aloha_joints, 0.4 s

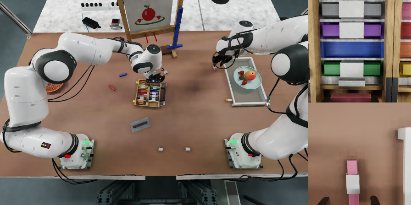R joints 21 27 -16 -118 14 143 -5, 588 -468 59, 0 0 -100, 3 -100 0, 46. L joints -16 48 -38 -96 38 132 114, 448 20 37, 0 -1 -100, 10 99 -1, 44. Camera -58 18 928, 36 1 -93, 0 -100 -1
[-0.273, 0.843, -0.668, -1.683, 0.665, 2.295, 1.994, 0.49, 0.372, 0.473, -0.281, -2.053, 0.240, 2.497, -0.079, 0.51]

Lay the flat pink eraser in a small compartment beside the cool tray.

[-0.286, 0.864, -0.653, -1.670, 0.679, 2.305, 1.987, 0.03, 0.353, 0.557, -0.264, -1.992, 0.261, 2.514, -0.109, 0.52]
